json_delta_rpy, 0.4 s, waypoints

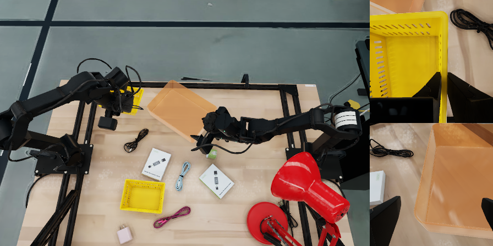R 109 -35 118, 39 71 -58, 87 -50 -2, 79. L 162 270 151, 18 -17 -97, -96 18 -21, 6. Camera -306 21 1031, 43 0 -90, 2 -100 1

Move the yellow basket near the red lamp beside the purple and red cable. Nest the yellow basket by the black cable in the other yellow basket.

{"right": {"position": {"x": 23.4, "y": -61.1, "z": -11.4}, "rotation": {"roll": 2.4, "pitch": -3.3, "yaw": -6.3}, "grip": 1.00}, "left": {"position": {"x": 0.1, "y": -0.2, "z": 0.0}, "rotation": {"roll": 0.0, "pitch": 0.0, "yaw": 0.1}, "grip": 0.00}}
